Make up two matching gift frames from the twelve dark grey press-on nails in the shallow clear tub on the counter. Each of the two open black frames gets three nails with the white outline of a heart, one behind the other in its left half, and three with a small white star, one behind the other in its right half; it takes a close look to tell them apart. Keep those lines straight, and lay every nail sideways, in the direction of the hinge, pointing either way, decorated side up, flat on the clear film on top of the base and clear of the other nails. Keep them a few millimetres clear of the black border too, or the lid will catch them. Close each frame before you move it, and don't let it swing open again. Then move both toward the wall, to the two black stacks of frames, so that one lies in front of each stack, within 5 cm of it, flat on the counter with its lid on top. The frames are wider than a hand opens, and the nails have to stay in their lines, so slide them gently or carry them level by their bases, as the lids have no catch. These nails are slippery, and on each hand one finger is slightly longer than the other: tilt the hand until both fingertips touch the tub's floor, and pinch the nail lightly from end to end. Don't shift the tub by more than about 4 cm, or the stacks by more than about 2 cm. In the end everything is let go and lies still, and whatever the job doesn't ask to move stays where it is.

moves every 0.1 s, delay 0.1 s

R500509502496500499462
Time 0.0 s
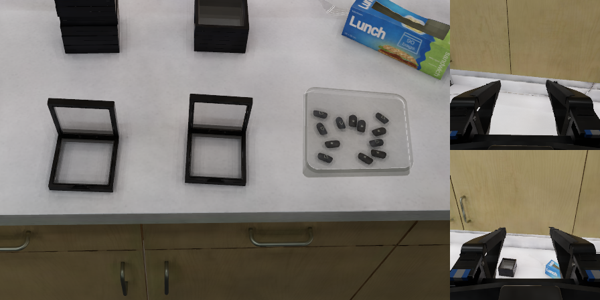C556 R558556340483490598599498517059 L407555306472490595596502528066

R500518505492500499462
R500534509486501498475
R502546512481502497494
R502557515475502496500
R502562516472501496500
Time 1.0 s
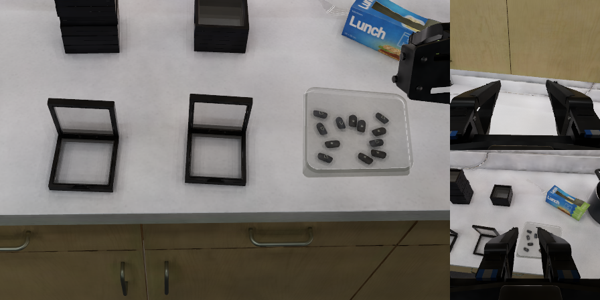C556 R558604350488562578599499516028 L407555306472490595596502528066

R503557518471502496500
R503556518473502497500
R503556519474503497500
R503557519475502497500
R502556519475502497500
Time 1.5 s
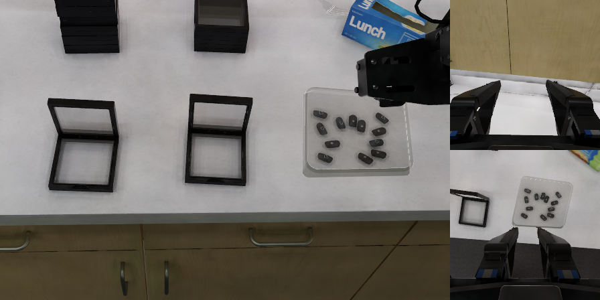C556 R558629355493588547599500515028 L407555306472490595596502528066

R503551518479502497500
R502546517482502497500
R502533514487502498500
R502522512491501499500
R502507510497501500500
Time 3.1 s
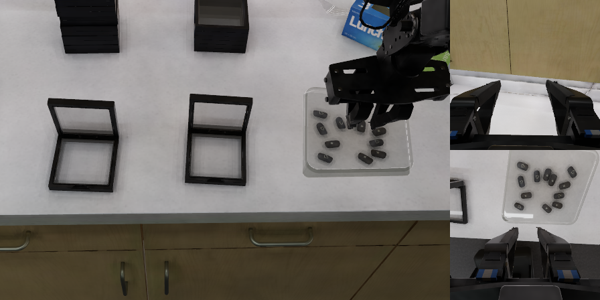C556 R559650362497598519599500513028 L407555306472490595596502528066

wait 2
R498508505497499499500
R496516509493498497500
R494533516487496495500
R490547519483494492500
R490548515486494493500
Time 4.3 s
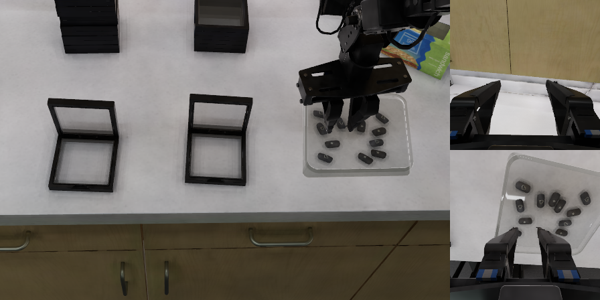C556 R557668372505600501598495521028 L407555306472490595596502528065

R497507497
R497506496
R497507495
R497507496
R497505496
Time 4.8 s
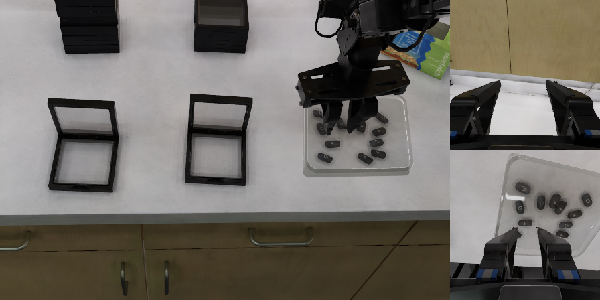C556 R557670372505600501598495521028 L407555306472490595596502528065

R497503497
R499502499
R500501500
hold
hold
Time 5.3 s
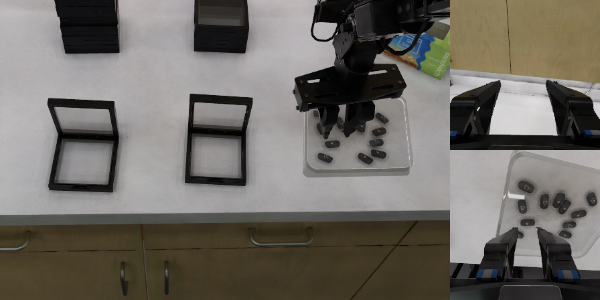C556 R556670372505600500598495521028 L407555306472490595596502528065

hold
R501502499
R501505499
R501508498500499500500
R502509497
R502509497
R502509497
R501507497
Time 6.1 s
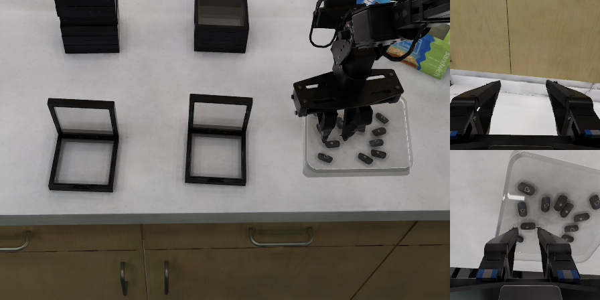C556 R556674371505600501597495522028 L407555306472490595596502528065

R501505498
R501504499
R501504499
R501503500
R501503499
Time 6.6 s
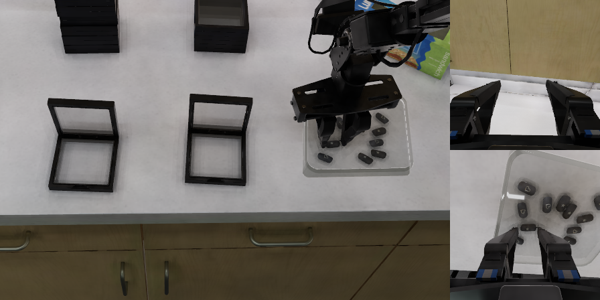C556 R556676371505600500597495522028 L407555306472490595596502528065

R501503500
R501503500
R501503500
R500500500
R500500500
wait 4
R500502499
R500503498
R500503499500499500488
R500503499500499500488
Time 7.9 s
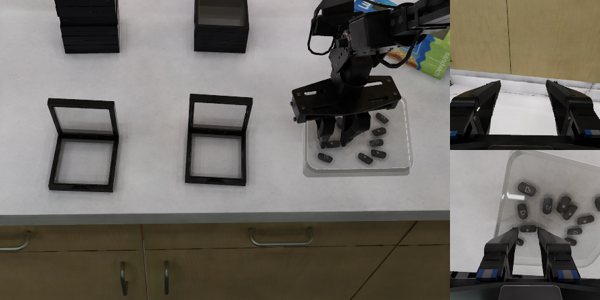C556 R556676371505600501597495522023 L407555306472490595596502528065

R501502499500499500493
R502502499
R502502499
R502502499
R502502499500500500506
R502502498
R502502498
R502502498
R502502498
R502502498
R502502498
R502502498
R502491498
R501480499
R490471494499501498500
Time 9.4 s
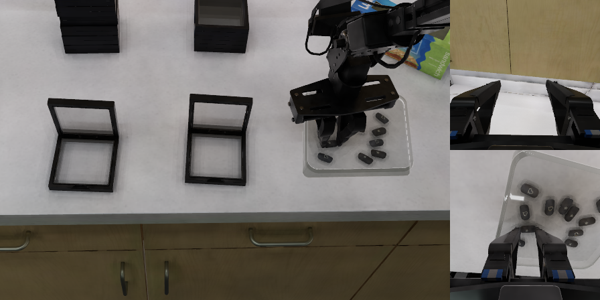C556 R556675371506600500597494523021 L407555306472490595596502528065

R478463492500500497500
R459472485502499495500
R446483480503498494500
R440490479504497494500
R439491481506497494500
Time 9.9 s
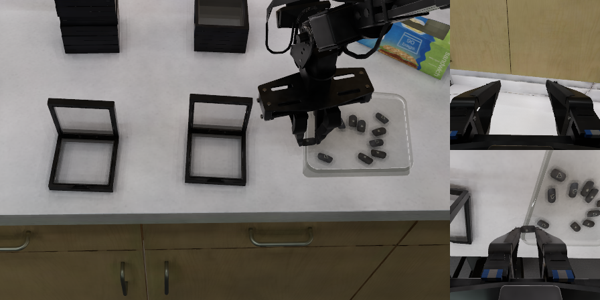C556 R539668364513599501597487522021 L407555306472490595596502528065

R441492485509498496500
R440491489510499497500
R438492495512500499500
R437494497513501500500
R438497497513502501500
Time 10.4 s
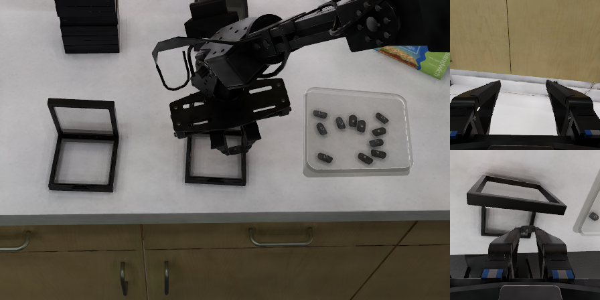C556 R512666359518597516596479518021 L407555306472490595596502528065

R438498497513502503500
R437497499514503505500
R437497499514504506500
R437496499514505508500
R437495499514505509500
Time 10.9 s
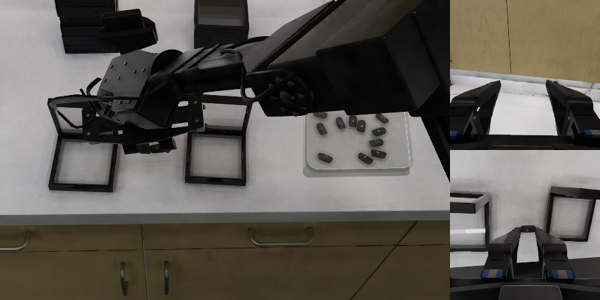C556 R484666358512593535599484507021 L407555306472490595596502528065

R448499502512505509500
R459503505509504508500
R477506508506502504500
R489507510504501502500
R495505510
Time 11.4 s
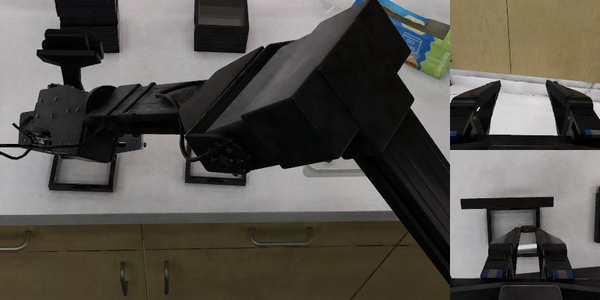C556 R469670359506589545600493500021 L407555306472490595596502528065

R497503508
R498500507
R500497506
R500496505
R500495505
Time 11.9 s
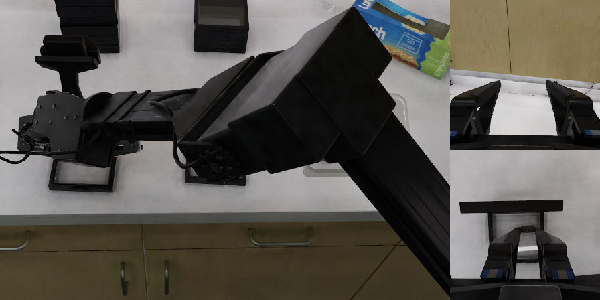C556 R468672359506589546600493501021 L407555306472490595596502528065

R501495505
R501495505
R500495504
R500496504
R500496504
R499496502
R499497501
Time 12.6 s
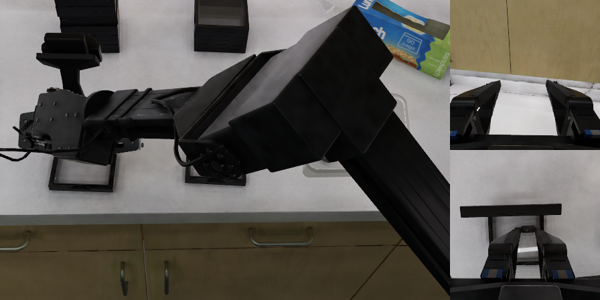C556 R468671360506588546600494500021 L407555306472490595596502528065

R499498501
R499498501
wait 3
R500501502
R501503504
R501505504
R501506502
R502507500
R502509497
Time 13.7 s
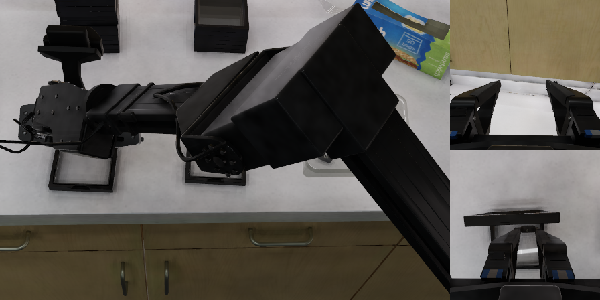C556 R467670362505588547600495499021 L407555306472490595596502528065

R502509497
R503509497
R503509497
R503507497
R502505498
R500503498
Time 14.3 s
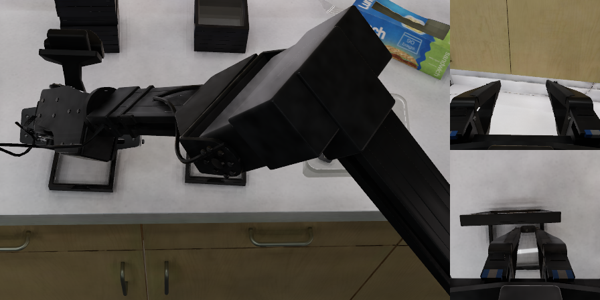C556 R468672362505588547600494500021 L407555306472490595596502528065

R500502499
hold
hold
hold
R500500499499500501514
R500500499499500501506
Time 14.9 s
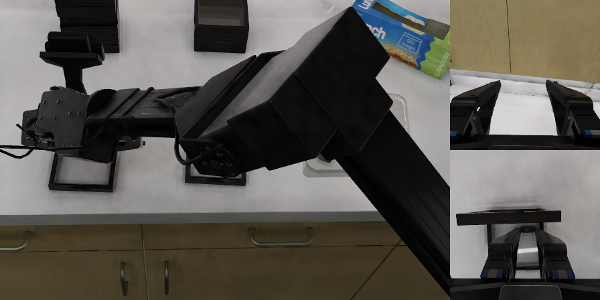C556 R468672362505589546600494500028 L407555306472490595596502528065

hold
hold
hold
hold
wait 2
R501499501
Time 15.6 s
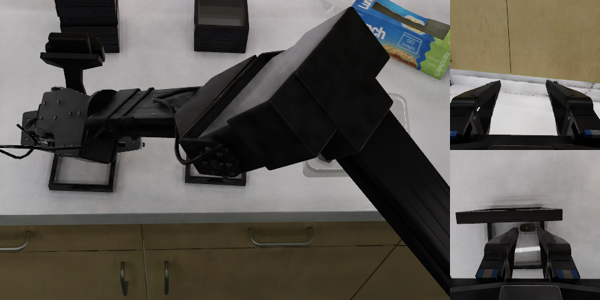C556 R468673361505589546600494500028 L407555306472490595596502528065

R500489496
R500480491
R516475492497497496500
R532475492494494492500
R550483496490494490500
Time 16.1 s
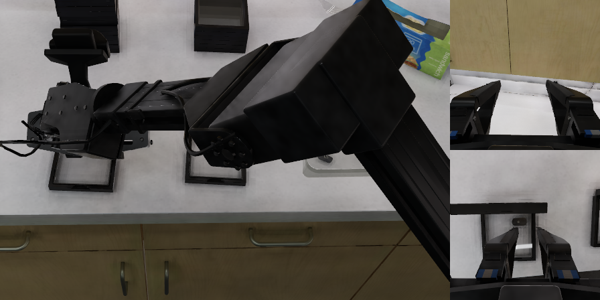C556 R474668358508590542599488505028 L407555306472490595596502528065

R561488501488495490500
R566493504488496492500
R566494503488496493500
R564495502487497495500
R562496502487497496500
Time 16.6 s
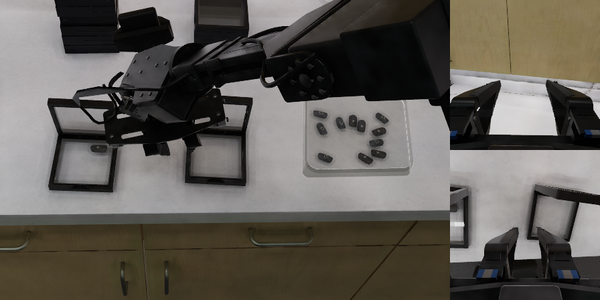C556 R503666358519595524595477519028 L407555306472490595596502528065

R563497504488498498500
R563497505488499499500
R562497507490501501500
R562497509490502502500
R561497513492502504500
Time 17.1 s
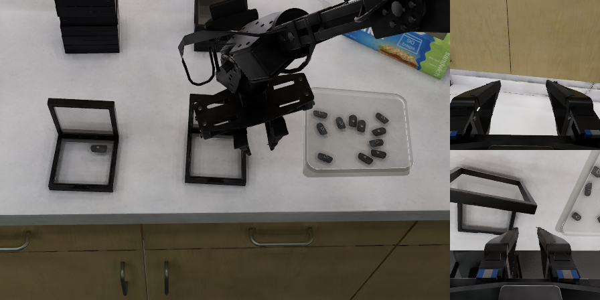C556 R535665361519598505594480527028 L407555306472490595596502528065

R562497515493502505500
R561497516495503506500
R561497518497503507500
R559497519499503507500
R559497522501502507500
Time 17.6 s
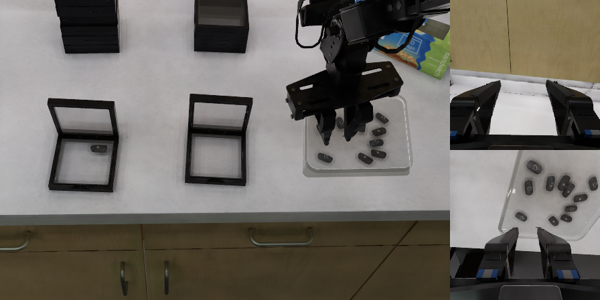C556 R563665368510599498596491527028 L407555306472490595596502528065

R545504521502502506500
R532513517502502505500
R515519510501501503500
R503520505
R498515502
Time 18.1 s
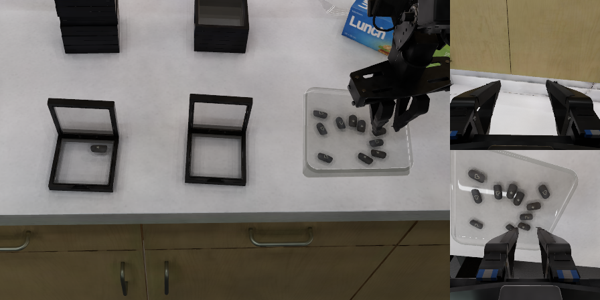C556 R575668373505600500597495525028 L407555306472490595596502528065

R497509501
R496506502
R496505502
R497504501
R498502500
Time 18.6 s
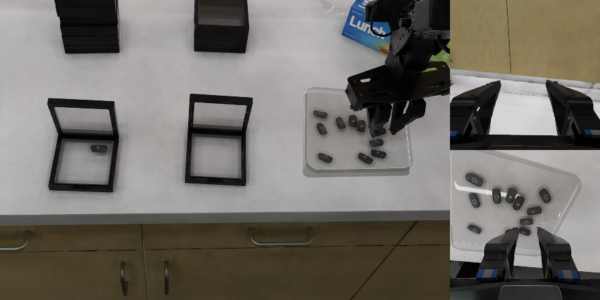C556 R575670373505600500597495525028 L407555306472490595596502528065

hold
hold
hold
hold
hold
hold
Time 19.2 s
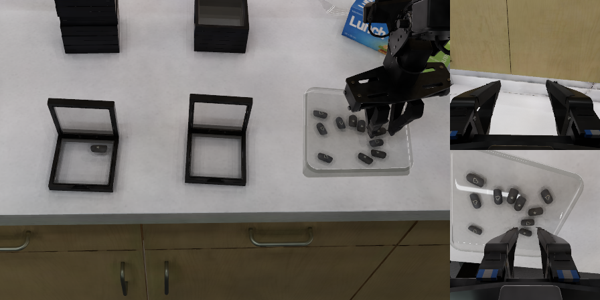C556 R574671373505600500597495525028 L407555306472490595596502528065

hold
R501505500
R501509499500499500500
R501509499
R501508500
R501507500
R501507500
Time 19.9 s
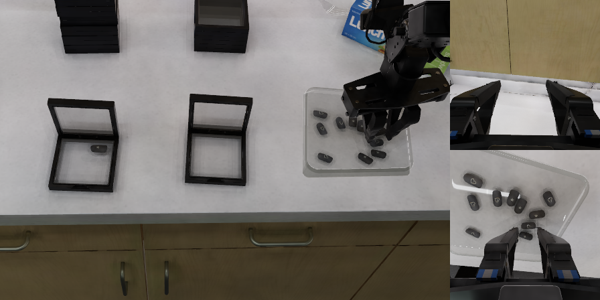C556 R574674373505600500596496526028 L407555306472490595596502528065

R501507500
R501507501
R501506500
R501505499
R500504499500500500488
